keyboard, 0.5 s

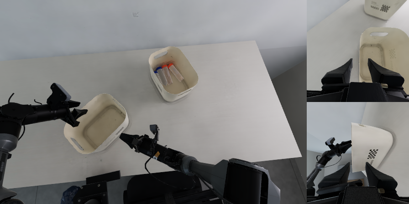R -114 598 48, -91 15 39, 13 99 -6, 45. L -306 569 164, 40 84 36, 73 -6 -68, 46. Camera 733, 0 95 32, 100 0 0

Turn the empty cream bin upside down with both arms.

R> s1 x1 L> d9 f20 w7 x6
